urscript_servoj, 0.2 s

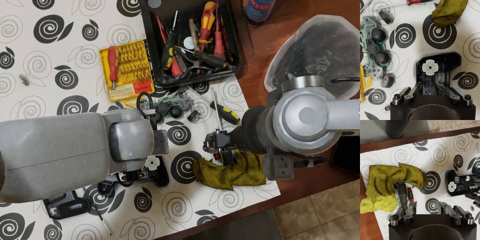R joints 29 28 -85 128 -20 5 -52, 325 -95 107, 12 32 -94, 20 92 34, 42. L joints -45 -82 118 -102 -73 33 13, 357 69 19, 0 0 -100, -98 19 0, 26. Camera 231 11 999, 19 -6 -98, -33 -95 0
servoj([0.4993, 0.4812, -1.4821, 2.2309, -0.3487, 0.0949, -0.9100]) # right
rq_move(135) # right
servoj([-0.7821, -1.4319, 2.0602, -1.7884, -1.2781, 0.5834, 0.2261]) # left
rq_move(180) # left

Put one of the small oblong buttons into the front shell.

rq_move(133) # right
servoj([-0.7872, -1.4369, 2.0636, -1.7875, -1.2804, 0.5814, 0.2261]) # left
rq_move(183) # left
